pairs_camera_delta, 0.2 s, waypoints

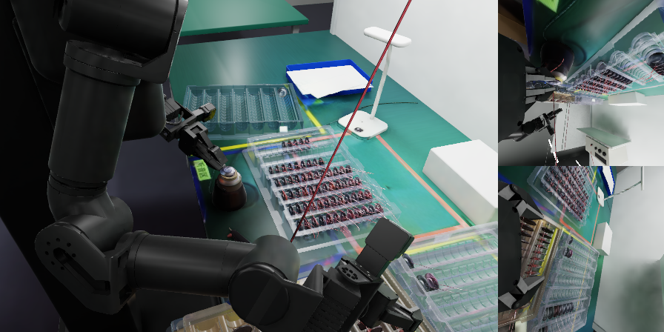R 239 211 647, 64 16 75, 61 49 -62, 107. L -78 -10 988, 74 64 -19, 31 -58 -75, 16. Camera 727, 0 -78 -63

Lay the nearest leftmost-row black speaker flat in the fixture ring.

L: position x=+6 y=+3 z=-5 rotation rx=-0.1 ry=+0.4 rz=+0.0 grip=-1
